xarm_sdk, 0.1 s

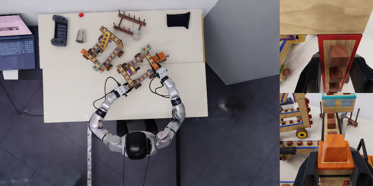R 471 -140 182, 83 49 -26, 51 -86 0, 31. L 363 20 124, 48 -83 -27, -87 -50 0, 31. Camera 240 -24 1505, 5 -1 -100, -9 -100 0
right.set_servo_cartesian([471.3, -139.9, 182.3, 179.0, -74.9, 31.6])
right.set_gripper_position(321)
left.set_servo_cartesian([363.3, 20.4, 124.2, -179.3, -74.5, -60.8])
left.set_gripper_position(321)

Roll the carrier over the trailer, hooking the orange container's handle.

right.set_servo_cartesian([474.4, -147.7, 185.9, 179.7, -75.5, 28.0])
right.set_gripper_position(0)
left.set_servo_cartesian([375.8, 19.4, 127.0, -178.6, -75.2, -64.3])
left.set_gripper_position(0)
